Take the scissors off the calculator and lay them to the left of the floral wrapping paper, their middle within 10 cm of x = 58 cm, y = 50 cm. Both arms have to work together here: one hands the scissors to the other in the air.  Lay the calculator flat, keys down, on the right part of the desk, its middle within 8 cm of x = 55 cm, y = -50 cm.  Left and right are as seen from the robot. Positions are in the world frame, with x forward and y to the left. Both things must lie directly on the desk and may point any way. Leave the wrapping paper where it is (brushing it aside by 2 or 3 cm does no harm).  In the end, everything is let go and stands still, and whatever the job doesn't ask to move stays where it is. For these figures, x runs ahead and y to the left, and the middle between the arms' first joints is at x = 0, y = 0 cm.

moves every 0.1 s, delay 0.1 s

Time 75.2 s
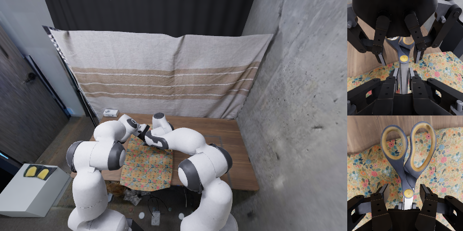C546 R480748402500600499476499403051e533633307 L471748403572564474467500406016e425637320

R532471497 L481500502499496500490
R531474496 L481499502500496500490
R535480493499499500515 L471499501500493499490
R536488489499498500515 L464499500500491499490
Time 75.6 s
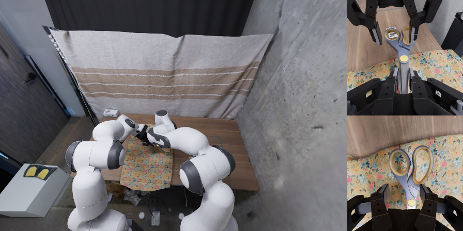C546 R485742404500600500476500403053e534632305 L467748404573564477470500405016e424637321

R539493486499498500512 L457499498500489499490
R542497486499498500516 L453499496500487499490
R543499486499498500513 L453499494500487499490
R542500487500498500510 L454497493501486499490
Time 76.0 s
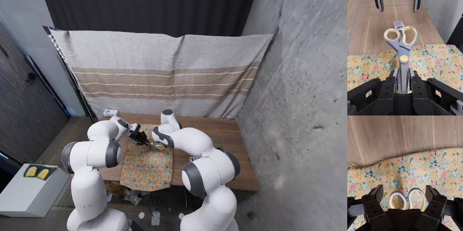C546 R497741403501600499480499402078e536630301 L452749407575564485482498402016e420637320

R541502488500497501507 L455497493502486499490
R539504489501497501506 L456497493502486499490
R539505490 L456498493503486500490
R538507490501498501500 L456500494503486500490
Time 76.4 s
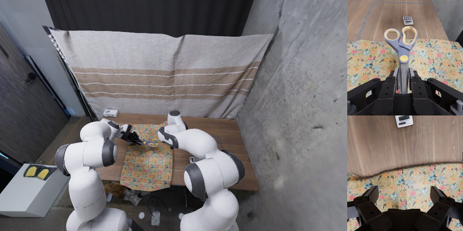C546 R508743402501600498483498401085e539629299 L437750408577563495497497400016e416637319

R537508490501498501500 L456501494503485501490
R537509490501497501500 L456501495503485501490
R536510490502497502500 L455502495503485501490
R536511490502498502500 L456502495503486500490
